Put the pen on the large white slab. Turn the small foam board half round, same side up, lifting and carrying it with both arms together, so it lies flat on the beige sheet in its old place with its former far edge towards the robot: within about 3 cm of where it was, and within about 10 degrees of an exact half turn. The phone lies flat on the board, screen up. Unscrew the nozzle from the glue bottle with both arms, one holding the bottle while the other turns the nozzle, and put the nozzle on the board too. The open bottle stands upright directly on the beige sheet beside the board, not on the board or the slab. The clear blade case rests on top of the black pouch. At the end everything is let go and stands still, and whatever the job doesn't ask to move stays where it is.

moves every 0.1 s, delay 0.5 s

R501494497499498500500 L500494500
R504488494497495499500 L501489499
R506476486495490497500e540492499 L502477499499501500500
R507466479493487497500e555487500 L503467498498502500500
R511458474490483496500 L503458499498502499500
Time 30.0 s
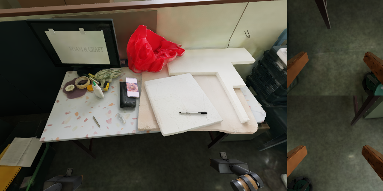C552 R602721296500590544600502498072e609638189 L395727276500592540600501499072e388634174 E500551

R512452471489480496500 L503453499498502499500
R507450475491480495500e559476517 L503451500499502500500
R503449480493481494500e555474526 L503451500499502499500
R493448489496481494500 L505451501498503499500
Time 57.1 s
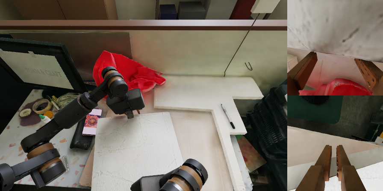C552 R497648256462592490409461486006e544616196 L484647335519598505403519485048e418604281 E500551

R500503501 L502503498
L501501498
hold
hold
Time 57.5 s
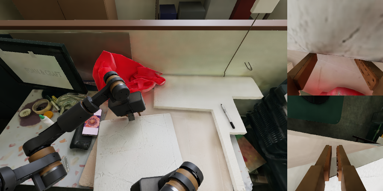C552 R496652256462592490409461486006e547618196 L484651335519598505403520486048e419606279 E500551

R500500499 L500501500
R501500498499501500500 L500501501501500501500
R501497496497501500500 L500497503503500501500
R501494494496500500500 L500494505503500500500
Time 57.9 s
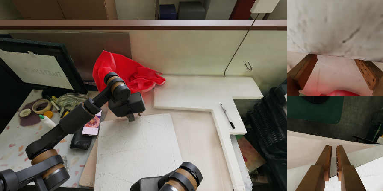C552 R496653256462592490409461487006e547619196 L484652335519598505403520485048e421607277 E500551

R502488496496499499500 L498489504504499500500e505503496
R504484498496498499500 L496485503504497501500e506505494
R511484505500491499500 L490486496501491499500
R519486511503484497500 L482487490500485498500
R528492518506478496500 L473493484498478498500
R535497523509473496500 L466498480495473497500
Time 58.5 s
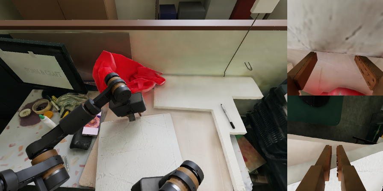C552 R497652254463592487409461488006e546618197 L484651336518598509403519486048e421608277 E500551

R539500525510471495500 L464501478494471496500
R540501526510470495500 L464502478494470496500
R536502529510471495500 L467503473495470496500
R533501533511471495500 L470502469496470497500
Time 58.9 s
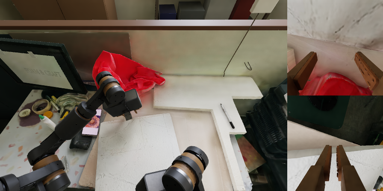C552 R504645257469593481411464471006e545618206 L478644333517598514407521469048e421612273 E500551

R529501538511470495500 L475503463497471497500
R525502543511471494500 L479503458498470497500
R522501545511471494500 L482504454499470498500
R522501546511471494500e526496532 L483504453499471498500
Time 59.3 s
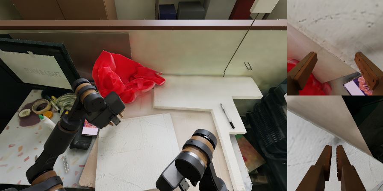C552 R520645267483597484433476430006e555624224 L462644324516598514433521429048e419621262 E500551

R519501541510475495500e521496523 L485503458499475497500
R515501534508478496500 L487503464499478498500
R511500524506485496500 L492503475499484499500
R508500515504491498500 L496502484499491499500
